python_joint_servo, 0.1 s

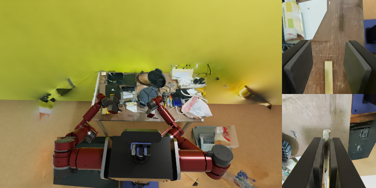R joints 155 -129 82 30 3 -89 -42, 456 -56 93, 4 28 -96, -99 15 0, 5. L joints -120 -89 129 -84 -37 85 51, 485 194 105, 9 -47 -88, -99 3 -11, 32. Camera -125 0 1342, 53 1 -85, 2 -100 0
right.servo_j([2.701, -2.254, 1.423, 0.526, 0.057, -1.550, -0.740])
right.gripper.move(0.005)
left.servo_j([-2.098, -1.550, 2.246, -1.469, -0.654, 1.477, 0.891])
left.gripper.move(0.032)

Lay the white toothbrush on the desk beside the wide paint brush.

right.gripper.move(0.000)
left.servo_j([-2.159, -1.669, 2.286, -1.376, -0.656, 1.485, 0.851])
left.gripper.move(0.033)
